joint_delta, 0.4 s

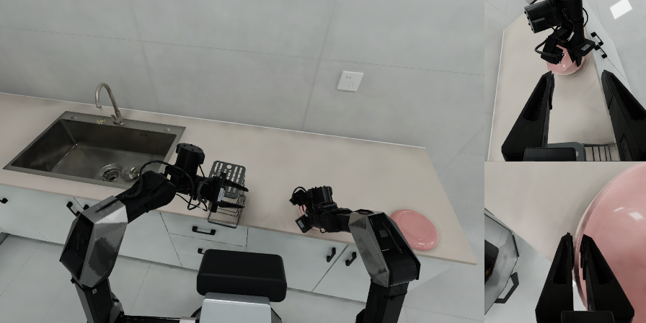R joints 19 115 -60 3 1 -23, 395 -210 61, 50 18 -85, 59 -78 19, 6. L joints -33 105 -92 20 -51 68, 296 11 307, 4 -94 -35, -79 19 -59, 40. Camera -94 -4 876, 68 3 -74, 7 -100 2

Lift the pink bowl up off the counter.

R526428472614480445494 L500500500500500500501
